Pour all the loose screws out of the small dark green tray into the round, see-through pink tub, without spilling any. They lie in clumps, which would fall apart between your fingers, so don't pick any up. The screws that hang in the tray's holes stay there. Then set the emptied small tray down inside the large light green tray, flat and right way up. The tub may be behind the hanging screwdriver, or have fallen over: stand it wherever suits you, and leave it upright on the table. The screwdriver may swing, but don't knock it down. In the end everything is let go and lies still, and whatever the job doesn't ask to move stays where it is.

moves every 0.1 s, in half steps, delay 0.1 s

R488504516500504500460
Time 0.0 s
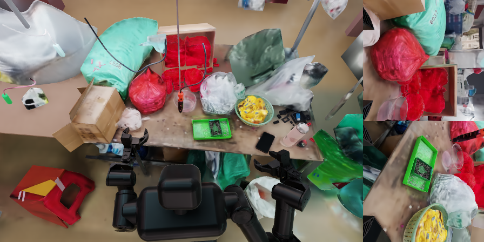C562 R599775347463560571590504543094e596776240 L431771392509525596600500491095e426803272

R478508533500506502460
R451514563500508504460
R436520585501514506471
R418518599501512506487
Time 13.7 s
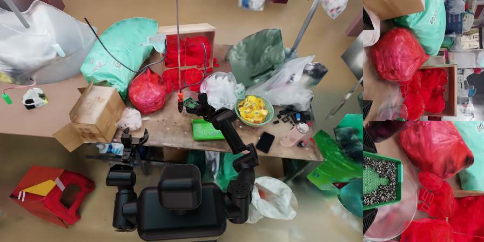C562 R509802447449556566584514553079e576770334 L431771392509525596600500491095e426803272

R488498520471522512490
R489500522465524512490
R489498524462528515490
R489496524462530519490
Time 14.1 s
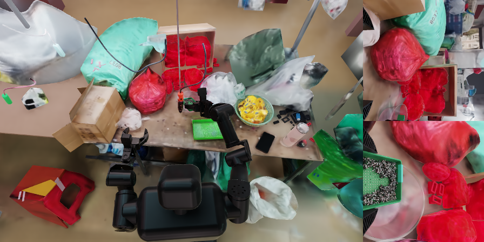C562 R508802450455566560589529534079e565765340 L431771392509525596600500491095e426803272

R486500518465534523490
R488504516467536522490
R483506512469538526490
R483504512471540528490
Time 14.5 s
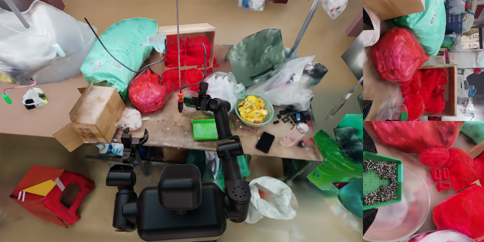C562 R506803455460574554588547501079e554756346 L431771392509525596600500491095e426803272

R485506510472538532490e483480508
R485504510474538532490e491486505
R493506511477538527490
R489508507481536529490
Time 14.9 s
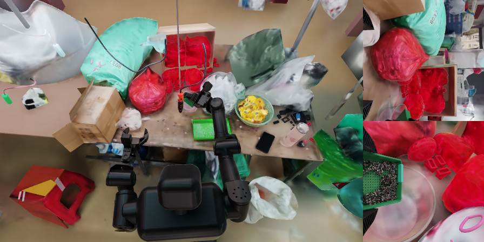C562 R505803458459575552572562467079e549752348 L431771392509525596600500491095e426803272

R491510507481534529490
R495512509483532526490e497520492
R497506508485530526490
R503510506487528526490
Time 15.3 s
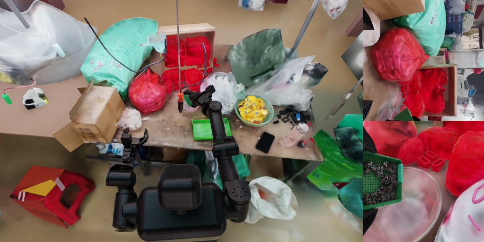C562 R503803460457573553546569444079e548756346 L431771392509525596600500491095e426803272

R501506506487526528490
R500506504489524526490
R502504504491524525490
R502504504491522525490
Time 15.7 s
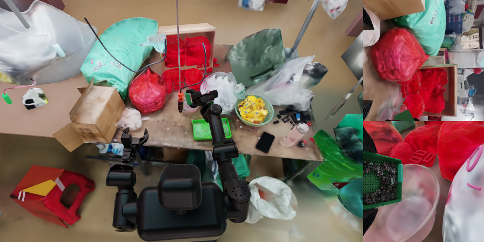C562 R505804462454568556519570431079e548760344 L431771392509525596600500491095e426803272

R502504504491520525490
R504500503491520527490
R506502501492520529490
R508500501494520529490
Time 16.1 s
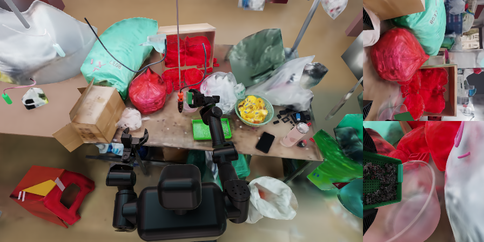C562 R507804463450563559494566425079e548765342 L431771392509525596600500491095e426803272

R510500501494520529490
R510500501494518531490
R512500499496518533490
R514502496496518533490
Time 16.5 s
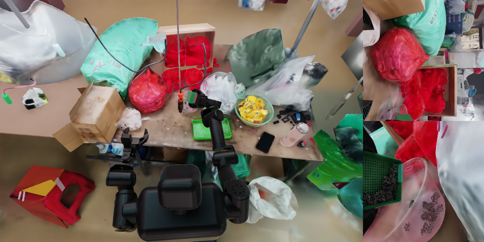C562 R510803464446554564469559425079e549770339 L431771392509525596600500491095e426803272

R513504494494516533490e516526480
R513504494494514535490e518524482
R515506494498512529490
R511508493498512529490
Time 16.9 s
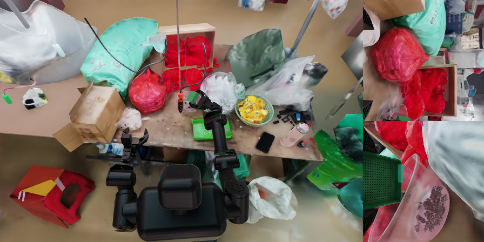C562 R513803463442542569448546428079e551774335 L431771392509525596600500491095e426803272

R503506496498506516490
R498506496e510502497
R496500499e510500501
hold
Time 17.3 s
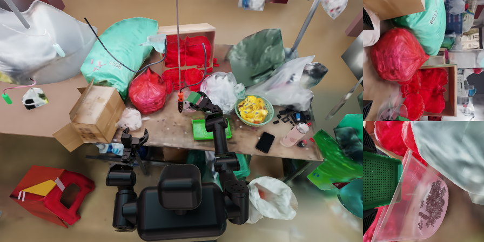C562 R514804463441537571440539430079e552777333 L431771392509525596600500491095e426803272

R496502499
hold
hold
hold
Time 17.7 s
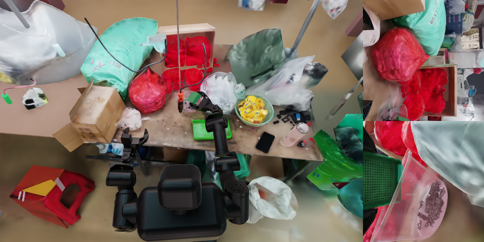C562 R514804463441537571441540430079e553777333 L431771392509525596600500491095e426803272

hold
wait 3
R502488498505496489490
R503474496509492477490
R509450493515486460490
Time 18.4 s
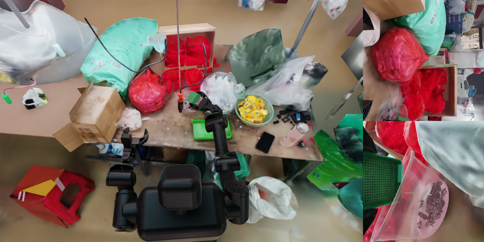C562 R513802462441539571445544429079e554777333 L431771392509525596600500491095e426803272

R509438489520482449490e553490503
R508434487523482445490e561486504
R508438481525480440490
R506454471523478443490
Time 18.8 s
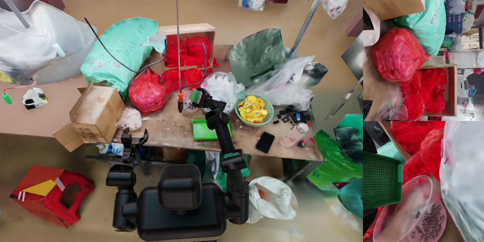C562 R516792460449550570474569432079e563776333 L431771392509525596600500491095e426803272

R514466466523480443490
R519484455521480443490
R516496448521480445490
R521506443523480443490
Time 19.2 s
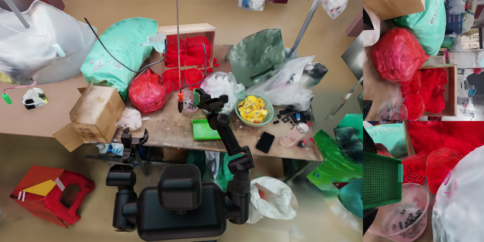C562 R519786452461557572515581444079e573775331 L431771392509525596600500491095e426803272

R521510439521480443490
R521514439521480443490
R521516439521478445490
R521528439521478443490
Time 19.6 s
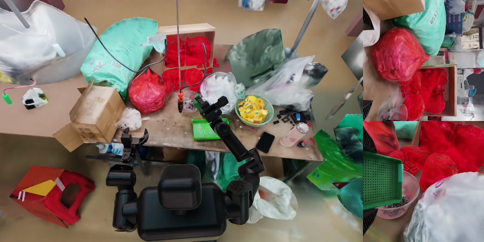C562 R524788440474559577554574461079e585775325 L431771392509525596600500491095e426803272

R523534441521480443490
R517546441519480445490e541502459
R519550443521480445490e535504457
R519562445519480445490
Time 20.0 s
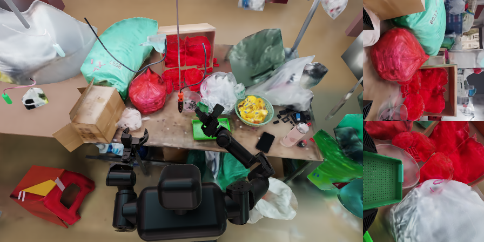C562 R528795429487554583585549482079e595774317 L431771392509525596600500491095e426803272

R519566445519480445490
R516568448518482447490
R516568450516482450490
R510566465512486466490
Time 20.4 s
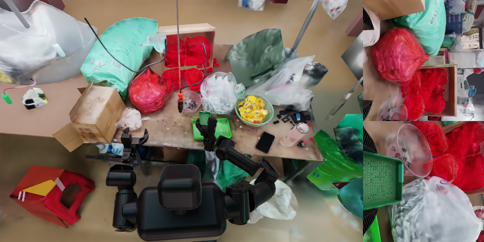C562 R532807419495544589599514499079e601774310 L431771392509525596600500491095e426803272

R509566475507492479490e497522472
R507538489503498490490e492520483
R503514496
R503492506
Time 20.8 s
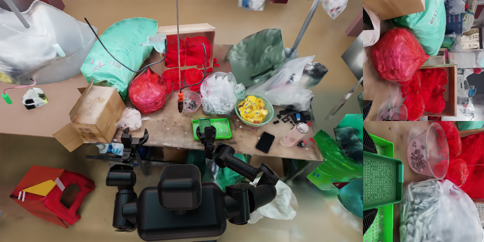C562 R533818414496542591600500505079e601776306 L431771392509525596600500491095e426803272

R502496502
R502496502
R502496502
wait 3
R500514500
R500530500
R498542498
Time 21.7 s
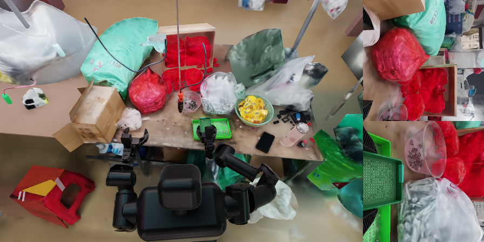C562 R534818415496540591600500504079e601777306 L431771392509525596600500491095e426803272

R498544498
R498532498
R500526498
R498512498
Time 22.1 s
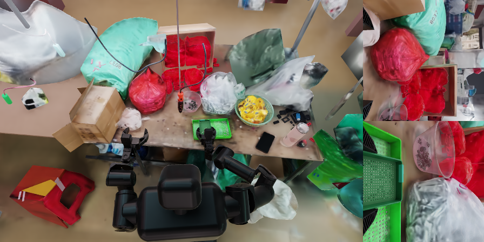C562 R534825415496541591600500504079e599779305 L431771392509525596600500491095e426803272

R498508498
R498504498
hold
hold
R498502498500500500517
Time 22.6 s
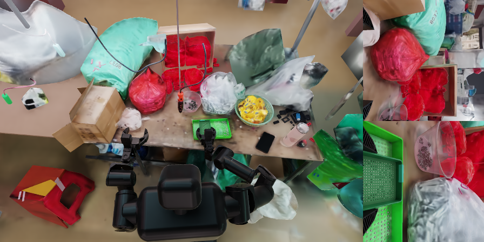C562 R534826415496541591600500504079e599779305 L431771392509525596600500491095e426803272

R498500500500500500517
R499478490500500500515
R501458480500500500509
R502436468
